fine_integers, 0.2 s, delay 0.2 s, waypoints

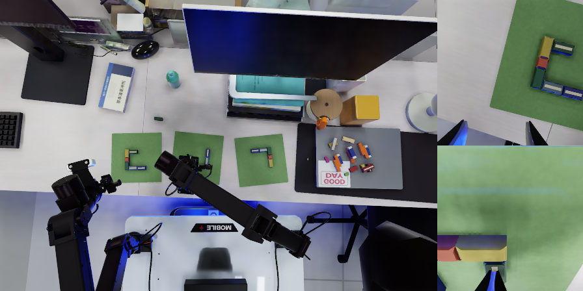R 304 86 25, 25 -4 -97, 10 99 -1, 0. L 240 372 130, 40 10 -91, 26 -97 1, 44. Camera 273 4 958, 9 -3 -100, -1 -100 3
30377,8622,2542,1426,28812,-365,0,23987,37212,12988,-30004,-3918,-6504,4395

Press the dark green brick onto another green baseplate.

30577,8620,3742,1436,28742,-260,0,23897,37194,12983,-29979,-3832,-6521,4408
